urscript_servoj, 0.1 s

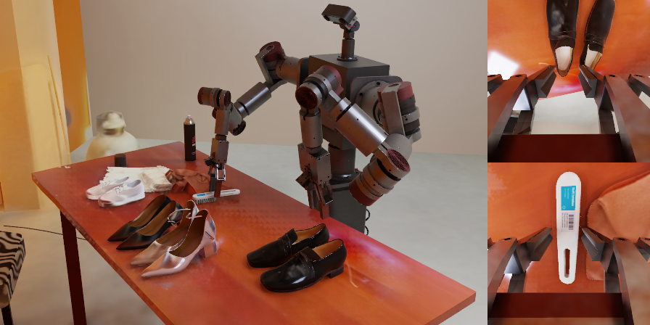R joints 150 -87 -111 -79 29 118 46, 391 -137 29, 18 14 -97, -1 -99 -14, 50. L joints 14 31 -54 -91 -109 127 -67, 288 477 214, -24 -21 -95, 16 -97 18, 38. Camera 942 1676 840, -32 -88 -34, -94 34 0
servoj([2.6232, -1.5117, -1.9306, -1.3726, 0.5145, 2.0520, 0.8024]) # right
rq_move(102) # right
servoj([0.2449, 0.5431, -0.9447, -1.5888, -1.9045, 2.2250, -1.1625]) # left
rq_move(139) # left

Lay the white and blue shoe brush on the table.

rq_move(100) # right
rq_move(135) # left
